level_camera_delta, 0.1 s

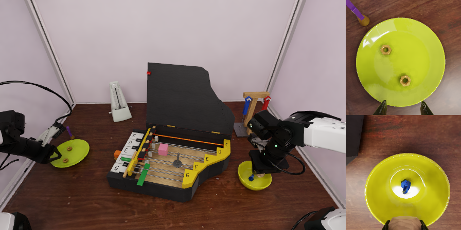R 290 542 372, -2 98 17, 100 1 6, 30. L -461 557 460, 18 86 47, 92 2 -39, 39. Camera 630, 0 62 78, 100 1 0

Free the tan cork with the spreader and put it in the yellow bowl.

R501503500500500499470 L500500500500500500499
